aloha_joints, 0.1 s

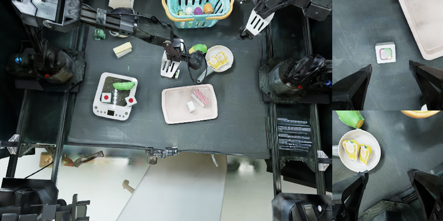R joints -35 -29 43 1 61 -1, 135 -260 153, 14 22 -97, 84 -55 0, 60. L joints 2 24 -2 -4 59 17, 9 -5 60, -6 -14 -99, -97 25 2, 60. Camera -310 8 794, 20 1 -98, 5 -100 0
[0.040, 0.425, -0.035, -0.070, 1.023, 0.297, 0.99, -0.605, -0.510, 0.749, 0.015, 1.056, -0.013, 0.99]

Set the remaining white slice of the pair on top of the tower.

[0.043, 0.435, -0.039, -0.067, 0.980, 0.291, 0.99, -0.605, -0.510, 0.749, 0.015, 1.056, -0.013, 1.00]
